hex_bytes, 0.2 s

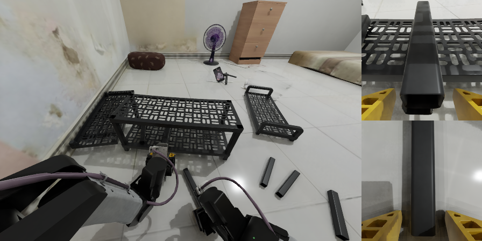R 101 533 118, -21 86 46, 91 0 41, 46. L -68 470 304, 8 34 94, 100 0 -8, 60. Camera 547, 2 65 76, 100 -3 0

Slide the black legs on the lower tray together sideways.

8008008008008008008257FF81C83B7FC8038055D7
